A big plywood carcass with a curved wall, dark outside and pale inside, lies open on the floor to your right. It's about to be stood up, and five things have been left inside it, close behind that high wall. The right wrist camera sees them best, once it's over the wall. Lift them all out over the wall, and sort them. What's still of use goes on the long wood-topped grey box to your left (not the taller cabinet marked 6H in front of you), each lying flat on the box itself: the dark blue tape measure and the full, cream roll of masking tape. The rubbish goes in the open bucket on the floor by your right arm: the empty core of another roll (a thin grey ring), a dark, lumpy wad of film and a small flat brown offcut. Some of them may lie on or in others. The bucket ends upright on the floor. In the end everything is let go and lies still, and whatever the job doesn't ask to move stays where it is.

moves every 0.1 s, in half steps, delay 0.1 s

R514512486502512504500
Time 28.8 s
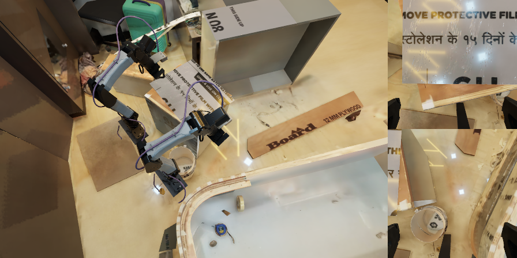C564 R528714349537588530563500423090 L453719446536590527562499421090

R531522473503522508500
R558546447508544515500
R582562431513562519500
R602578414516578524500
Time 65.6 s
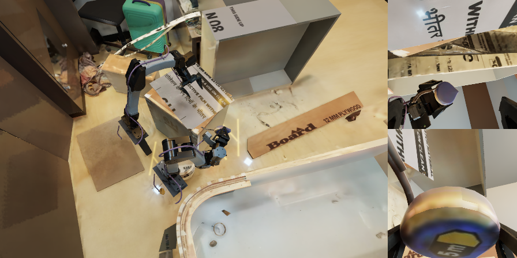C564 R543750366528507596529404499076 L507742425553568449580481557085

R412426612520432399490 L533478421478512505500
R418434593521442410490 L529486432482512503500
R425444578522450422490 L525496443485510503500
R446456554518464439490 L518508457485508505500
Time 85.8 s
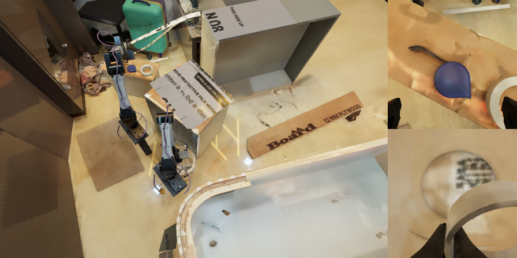C564 R475859359528596507523500403006 L373787542490583554598498521089

R507578519525498495495
R503572518524504499495
R499568520525510505495
R496564523524516512495
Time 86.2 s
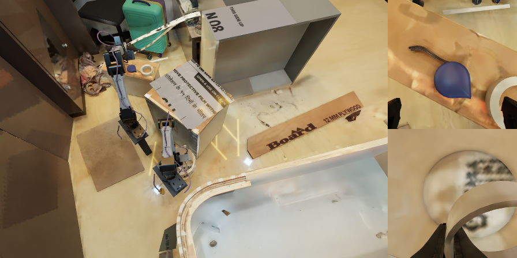C564 R476872360529594517524510403006 L373787542490583554598498521089

R492562522521520518495
R487562518519520521495
R485558511516522524495
R483556501513522524495
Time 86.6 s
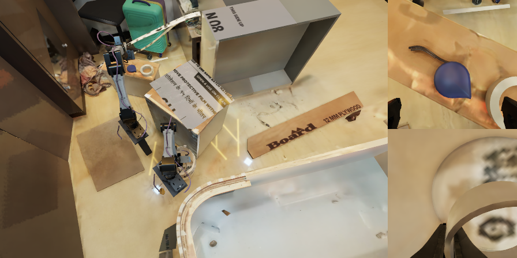C564 R475881364524594524516521403006 L373787542490583554598498521089

R485552493508522525495
R484548491506520524495
R486542488505518522495
R486538486503516521495
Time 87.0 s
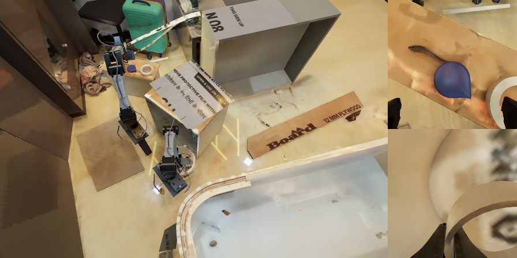C564 R473889366516595528501528404006 L373788542490583554598498521089

R490528484501510514495
R493518484501506508495
R495510485
R496508486
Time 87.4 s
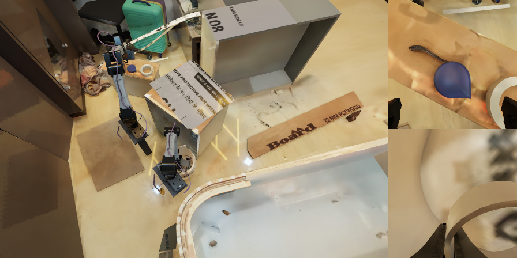C564 R472892366512595528494529405006 L373788542490583554598498521089

R496508486
R498508487
R498506487
R500502494
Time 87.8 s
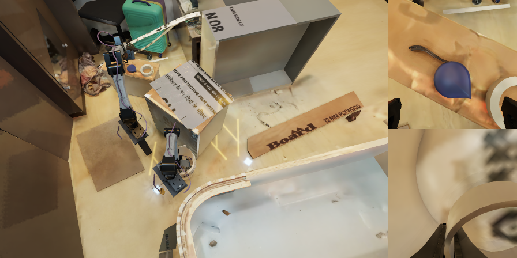C564 R472893365511595528493529405006 L373788542490583554598498521089

hold
hold
hold
R499500502500500500518
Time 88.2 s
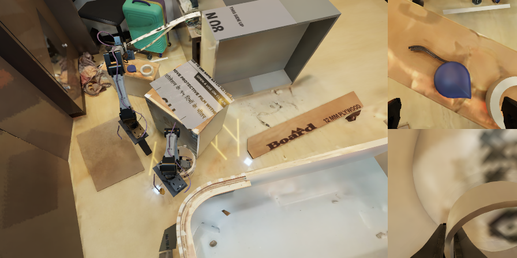C564 R472893364511595528493529405006 L373788542490583554598498521089

R500500500500500500518
R500500500500500500514
hold
hold
